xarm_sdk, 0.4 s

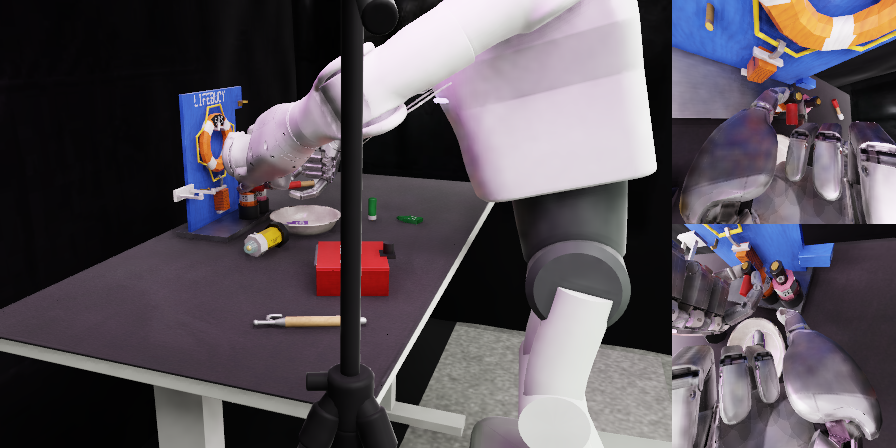R 500 -69 78, 72 57 -40, 68 -70 23, 39, tips -54 -71 197, -49 -119 197, -28 -78 95, -8 -81 90, 11 -88 80. L 574 -18 84, 85 -41 -33, -41 -91 8, 16, tips -46 86 188, -46 113 189, -28 84 91, -7 86 85, 10 93 75. Camera -27 1183 391, 30 -91 -28, -95 -31 0
right.set_servo_cartesian([499.6, -69.0, 77.7, 150.6, -62.3, 70.9])
right.set_gripper_position(356)
right.move_thumb(-54.1, -70.7, 196.8)
right.move_index(-49.4, -119.3, 196.7)
right.move_middle(-28.2, -78.2, 95.3)
right.move_ring(-7.9, -80.7, 89.9)
right.move_little(11.0, -88.4, 80.3)
left.set_servo_cartesian([574.0, -18.4, 84.1, 166.8, -69.9, -11.8])
left.set_gripper_position(145)
left.move_thumb(-45.8, 86.3, 187.5)
left.move_index(-45.9, 112.9, 189.2)
left.move_middle(-28.4, 83.8, 91.0)
left.move_ring(-7.2, 86.0, 85.3)
left.move_little(10.4, 93.1, 74.7)

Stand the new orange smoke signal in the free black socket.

right.set_servo_cartesian([499.8, -68.9, 77.5, 150.4, -62.3, 70.9])
right.set_gripper_position(272)
right.move_thumb(-51.6, -75.2, 195.7)
right.move_index(-48.2, -116.3, 196.0)
left.set_gripper_position(290)
left.move_thumb(-49.0, 80.5, 189.9)
left.move_index(-47.6, 117.5, 190.6)
